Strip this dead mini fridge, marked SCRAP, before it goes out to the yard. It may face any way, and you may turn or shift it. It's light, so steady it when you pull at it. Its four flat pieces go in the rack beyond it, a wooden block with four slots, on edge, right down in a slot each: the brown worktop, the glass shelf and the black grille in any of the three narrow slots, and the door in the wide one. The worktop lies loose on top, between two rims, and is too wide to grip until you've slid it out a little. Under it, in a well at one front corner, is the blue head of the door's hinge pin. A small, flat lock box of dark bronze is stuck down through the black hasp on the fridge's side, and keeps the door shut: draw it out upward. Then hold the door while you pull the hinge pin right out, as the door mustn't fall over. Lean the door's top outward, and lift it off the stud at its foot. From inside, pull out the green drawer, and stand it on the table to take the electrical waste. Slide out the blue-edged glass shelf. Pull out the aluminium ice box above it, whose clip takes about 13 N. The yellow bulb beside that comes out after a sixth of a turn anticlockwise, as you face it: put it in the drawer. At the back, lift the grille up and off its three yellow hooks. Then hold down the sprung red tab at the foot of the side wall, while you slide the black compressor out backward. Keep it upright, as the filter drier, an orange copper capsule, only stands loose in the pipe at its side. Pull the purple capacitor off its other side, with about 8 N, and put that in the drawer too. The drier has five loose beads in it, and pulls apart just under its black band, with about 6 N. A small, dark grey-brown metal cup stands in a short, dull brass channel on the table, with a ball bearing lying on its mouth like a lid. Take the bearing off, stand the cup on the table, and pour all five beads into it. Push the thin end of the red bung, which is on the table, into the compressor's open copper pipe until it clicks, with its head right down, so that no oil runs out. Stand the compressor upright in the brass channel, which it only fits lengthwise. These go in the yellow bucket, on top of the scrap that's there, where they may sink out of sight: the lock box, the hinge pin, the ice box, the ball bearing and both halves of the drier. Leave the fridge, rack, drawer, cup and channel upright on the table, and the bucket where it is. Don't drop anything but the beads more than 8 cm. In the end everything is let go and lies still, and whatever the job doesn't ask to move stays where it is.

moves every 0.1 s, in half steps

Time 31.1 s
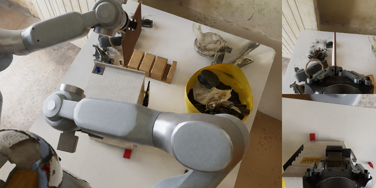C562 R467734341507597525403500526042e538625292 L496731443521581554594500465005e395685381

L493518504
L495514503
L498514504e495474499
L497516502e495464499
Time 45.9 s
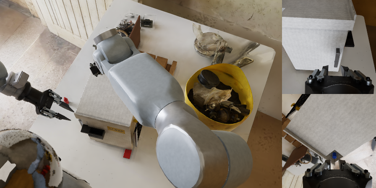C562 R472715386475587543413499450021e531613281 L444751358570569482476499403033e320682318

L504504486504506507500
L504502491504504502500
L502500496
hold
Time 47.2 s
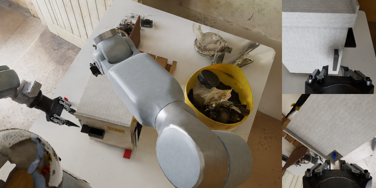C562 R472715386475587543413499450021e531613281 L451759355569571483475500403033e322683325

L510512494
L510512494
L510512494
L510512494
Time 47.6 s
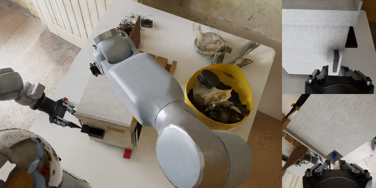C562 R472715386475587543413499450021e531613281 L453761354569571483475500403033e323683328

L509508495
L504504495500500500467
L501502497500500500467
L499502498498500501478
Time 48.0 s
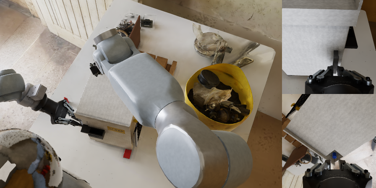C562 R472715386475587543413499450021e531613281 L454761353569571483475500403012e324683329

L500502500498500501489
L500502500500500500489
L500502500500500500489
L500502500
L498502501
L498502501
L500502500
R491526512 L500502500
R484552525
R488556519
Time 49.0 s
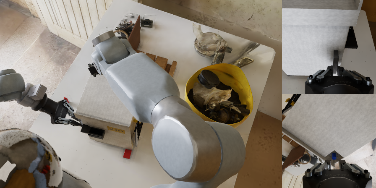C562 R470721389474586543413499450021e529615286 L454761353569571482475500403012e324683329

R495538515
R495526515
R494528513e515526526
R497518506500500500479e517522518
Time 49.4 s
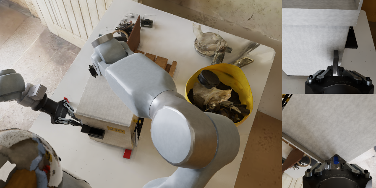C562 R469726391475587543413500450017e529618291 L454761353569571482475500403012e324683329

R493504500501500502479
R498498501500500500488
R498498501500500500488
R498498501500500500488
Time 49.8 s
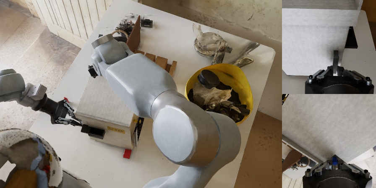C562 R469727391475587543413499451013e530619291 L454761353569570483475500403012e324683329

R498482501
R498468501
R498450501
R497440502
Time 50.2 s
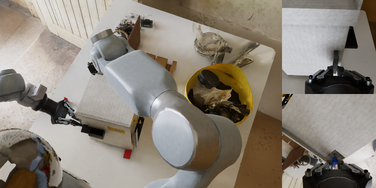C562 R469721391475587543413499451013e530617289 L454762353569570482475500403012e324683329

R497434502
R495432503
R495454503
R495480503
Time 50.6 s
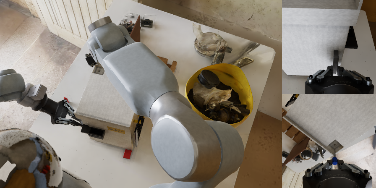C562 R469711392475587543413500451013e529615285 L454762353569570482475500403012e324683329

R495496499
R495496499
R495496499
R497498499
hold
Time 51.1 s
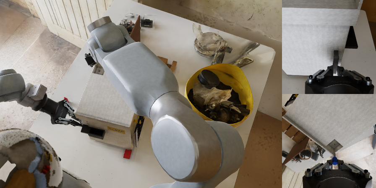C562 R469711392475587543413500451013e530615284 L454762353569570482475500403012e324683329

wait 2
R525492488 L497502499
R551484476 L496504500499500498490
R566480471 L496504500498500497490
R546492480e498482464 L497504502
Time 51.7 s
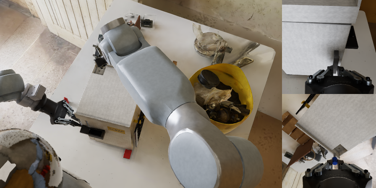C562 R477707388474586543413499450013e536615278 L453762353569570482475500403012e323683328

R548498484500502496490e487476466 L493504504497498490490
R564498479499502494490 L489504504497498483490
R577498477498504497490 L485504506496498481490
R551500485e489482469 L490502506497500490490
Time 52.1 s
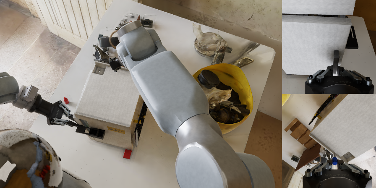C562 R488706384476587543413500451013e537613271 L451763354576562481475500403012e322682325

R549506486498504497490e473476474 L490502506497500490490
R567508485498504492490 L490502506497500483490
R580512482499506494490 L487504505496498481490
R550508487e482484480 L493500504496498489490
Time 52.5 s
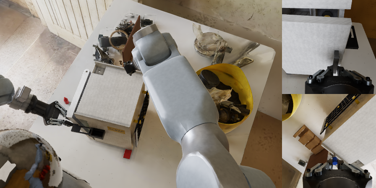C562 R499707381479588543412502453013e536610266 L449764354582554479475500403012e322681324

R549514488497504495490e470480487 L498492504
R567518489499504489490 L501486502
R580524487498506492490 L503480501
R549516488498506497490e483488494 L504482500
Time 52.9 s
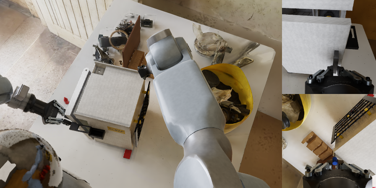C562 R511710379484589543411506455013e534609264 L448763355582553479476499403012e321681323

R548520491497506495490e470484501 L505478497
R563526489496506489490 L507472496
R576532489496508489490 L508468498
R549522493499504494490 L510474497
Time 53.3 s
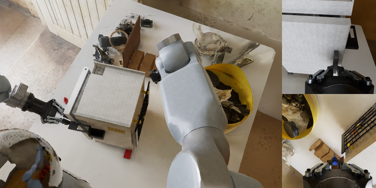C562 R522714378491591542410511457013e531607265 L448760355582554479476498403012e321681321

R549524493499506494490 L509476500
R560534489497508490490e485496511 L507474500
R570542485496508489490e486498515 L508472502
R546528488496506493490 L508478502
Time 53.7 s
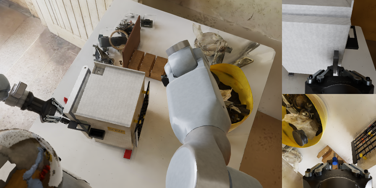C562 R532720376498591541409515461013e531607266 L448758355582554479476498403012e320680320

R547528489496506493490 L496484505
R560536489496508489490 L481486506
R570542485497510486490 L473486513
R544528489497506490490 L485488511
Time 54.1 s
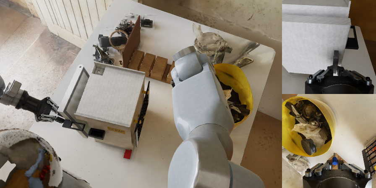C562 R542726375506592539409521465013e531609269 L443757355582553479476498403012e319680316

R542530485495506491490 L476488514
R557536483495508487490 L456488516
R569544479494510485490 L445490525e495478475
R544530484497508490490 L468490516e499480489
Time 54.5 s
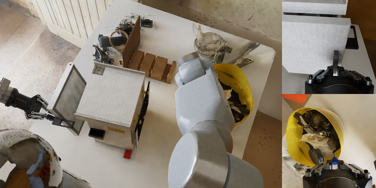C562 R553732372516592536409528469013e532610272 L434757358582553479476498403012e319677313

R543530482497508490490 L493490508
R555536480495508487490 L505490501
R565544472494510485490 L506490503
R542530481497508490490e513512511 L506490503
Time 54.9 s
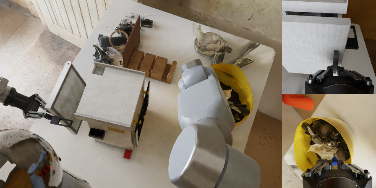C562 R563738369526591533410535474013e533612275 L433757359582554479476498403012e319677312

R520538486497504495490e521518513 L507490500
R510546494 L509488500
R503548494 L509488500
R504528495 L507488500
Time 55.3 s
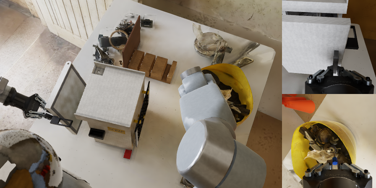C562 R565745368527591532410536475013e536615278 L433757358582553479476498403012e319677312

R504522495 L507490500
R505524497 L507490500
R504526495 L507490500
R503522494e519514505 L507490500
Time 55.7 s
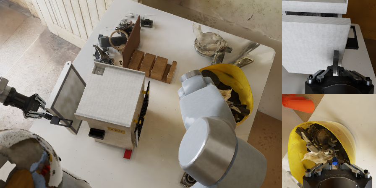C562 R565749368527591533410536475013e537617280 L433757358582553479476498403012e319677312

R503518494e520514502 L507490500
R498518497 L505492501
R499516498 L504494502
R500516500 L503496501
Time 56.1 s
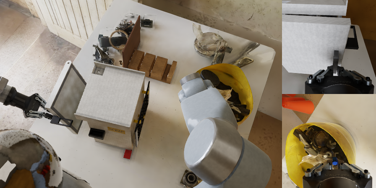C562 R565752368527591532410536475013e540619281 L433756358582553479476499403012e319677312

R500510500499500498522
R500504500499502498522
R498500501499500498518
R500502500500500500505e508504498
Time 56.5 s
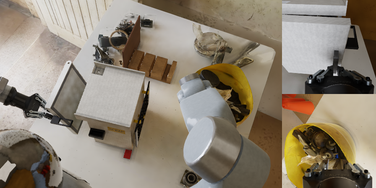C562 R565753368528591532410536475033e540619282 L433756358582553479476499403012e319677312

Re510504497
hold
hold
hold
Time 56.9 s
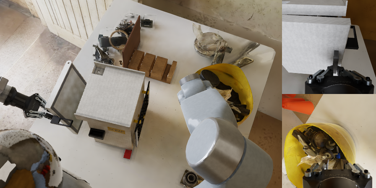C562 R565753367528591532410536475034e541620281 L434756358582553479476499403012e319677312

hold
hold
hold
hold
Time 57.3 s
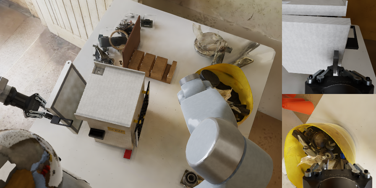C562 R565753367528591532410536475034e541620281 L434756358582553479476499403012e319677312

hold
hold
hold
hold
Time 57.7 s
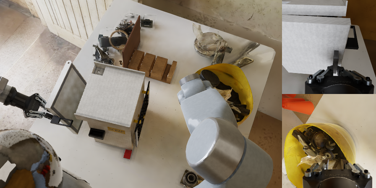C562 R565753367528591532410536475034e541619281 L434756358582553479476499403012e319677312

hold
hold
R495452496 L479470524
R490404490 L457440545
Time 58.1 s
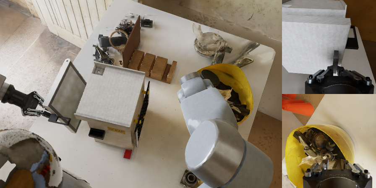C562 R565748366528591530410536475034e540618278 L431751360582552478475499403012e318677312

R488418479504500502500 L473436557504498502490
R488468459503500505500 L501442546
R487498441500502509500 L517440534
R496498461499502505500e482482476 L510464522
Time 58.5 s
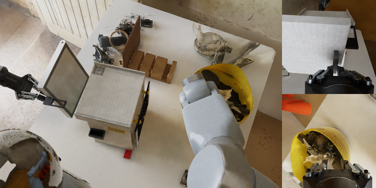C562 R562740359524592532408532476034e539612266 L431739369582553479475500403012e319679313

R494510457500502507532e482484480 L510466522501502502490
R494520441500504509532 L513454527
R490530423500506512522 L519440537501500502490
R493520447500504507506 L510462526e507498524
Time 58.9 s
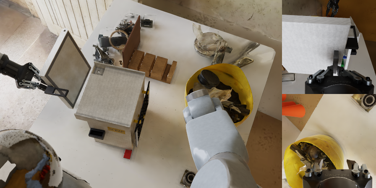C562 R560744349519593532406527478065e539611260 L434730374581554479475500403012e320681318

R493520447500504507500 L512460525e508498526
R491524440501504511500e506498462 L514454529499502503490
R490530425500504512500e511500455 L518444536
R494520446500502507500 L511462528501500502490
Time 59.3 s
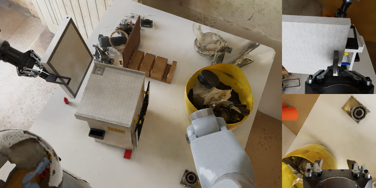C562 R557749338513594533404521479065e542611252 L437720380581555478474500403012e322682324

R491520448500504509500 L513462527
R489524440500504512500 L517452530500500504490
R486530427498504513500 L521442536
R492518449500504509500 L515460526
